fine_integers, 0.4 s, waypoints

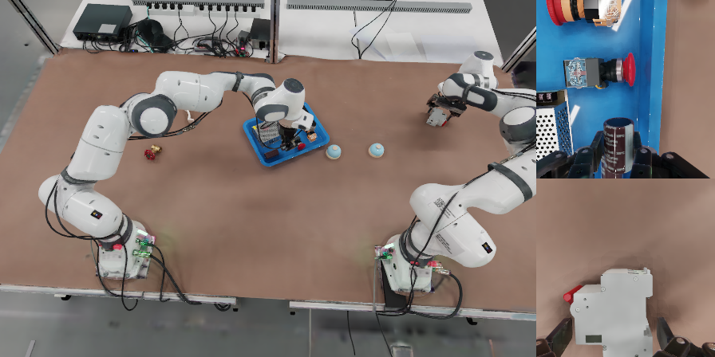R 661 -783 14, -1 0 -100, 45 89 0, 83. L 420 -69 63, -3 1 -100, -87 -48 2, 29. Camera -307 -29 1182, 45 2 -89, 5 -100 0
66110,-78287,1447,-7198,-30530,33,8315,42040,-6923,6258,27037,-15925,-506,2909

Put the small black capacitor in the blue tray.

66134,-78205,1515,-7392,-30474,20,8380,43880,-7292,1753,27048,-16115,0,0
